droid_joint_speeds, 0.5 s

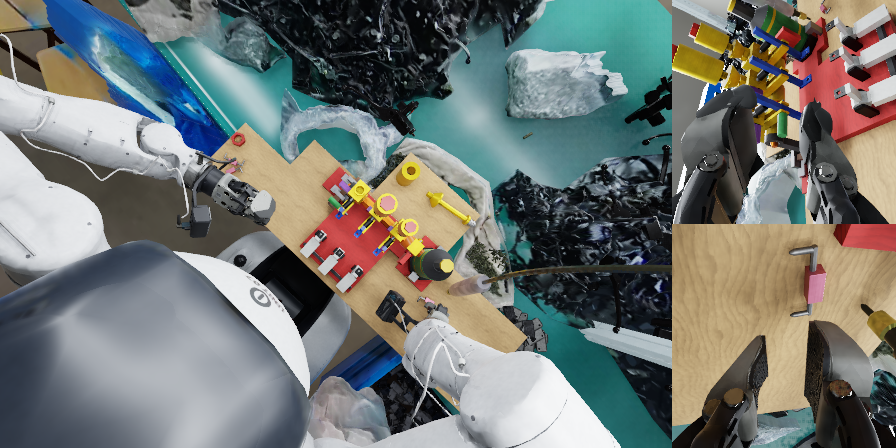R joints -139 84 83 -128 -20 18 10, 294 -309 89, 23 -10 -97, 95 22 21, 22. L joints 26 -2 24 -125 104 21 37, 199 130 240, 20 -97 -15, -57 1 -82, 24. Camera 241 -31 985, 6 6 -100, 69 -73 0

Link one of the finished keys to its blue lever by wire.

[-0.04, 0.11, 0.15, 0.08, 0.16, -0.10, 0.18, 0.82, 0.00, 0.00, 0.00, 0.00, 0.00, 0.00, 0.00, 0.79]
